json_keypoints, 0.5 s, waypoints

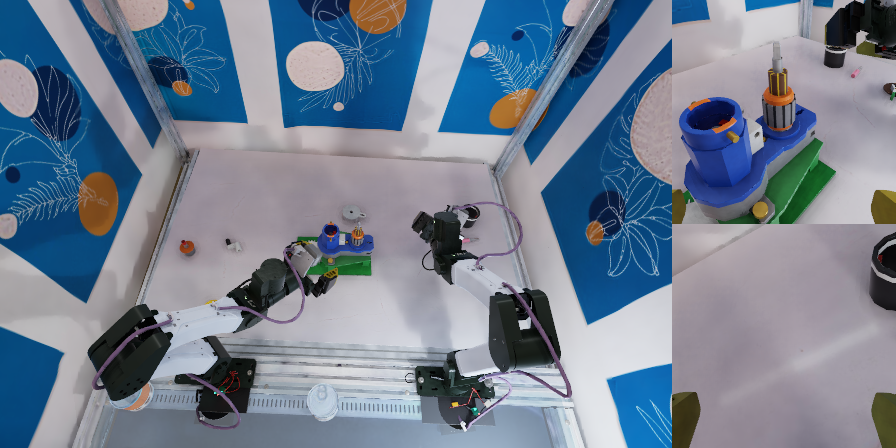R 410 -281 125, 84 -12 -54, -34 -89 -32, 83. L 257 51 169, 69 -68 -25, -71 -71 0, 88. Camera -165 18 991, 55 0 -84, 4 -100 3
{"right": {"points": [310.1, -265.7, 188.9, 427.6, -235.0, 141.1, 393.0, -326.1, 108.1]}, "left": {"points": [174.2, 133.1, 198.8, 218.6, 12.9, 168.9, 294.9, 89.5, 169.3]}}

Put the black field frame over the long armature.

{"right": {"points": [376.7, -300.9, 189.0, 477.0, -310.9, 104.6, 397.4, -381.1, 86.9]}, "left": {"points": [174.9, 133.5, 198.5, 218.3, 12.9, 168.4, 295.4, 89.3, 168.8]}}
